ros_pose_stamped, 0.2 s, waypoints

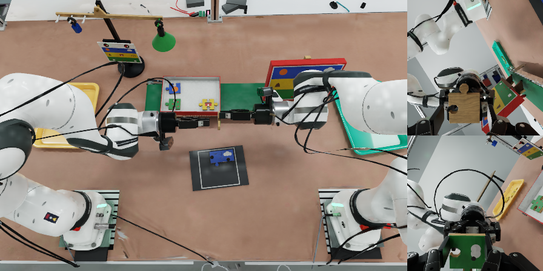R 308 -12 254, 1 100 -1, 49 -1 -87, 51. L 288 38 237, 0 -100 0, 49 0 -87, 62. Camera -39 29 1042, 32 3 -95, -1 -100 -3
right_pose: {position: {x: 0.3082, y: -0.0120, z: 0.2539}, orientation: {x: -0.688, y: -0.179, z: -0.182, w: 0.680}}
right_gripper: {position: 0.0506}
left_pose: {position: {x: 0.2884, y: 0.0384, z: 0.2367}, orientation: {x: 0.181, y: 0.684, z: -0.684, w: 0.178}}
left_gripper: {position: 0.0619}

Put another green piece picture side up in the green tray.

right_pose: {position: {x: 0.3067, y: -0.0529, z: 0.2557}, orientation: {x: -0.688, y: -0.190, z: -0.184, w: 0.676}}
right_gripper: {position: 0.0106}
left_pose: {position: {x: 0.2951, y: 0.0609, z: 0.2444}, orientation: {x: 0.226, y: 0.704, z: -0.646, w: 0.189}}
left_gripper: {position: 0.0611}
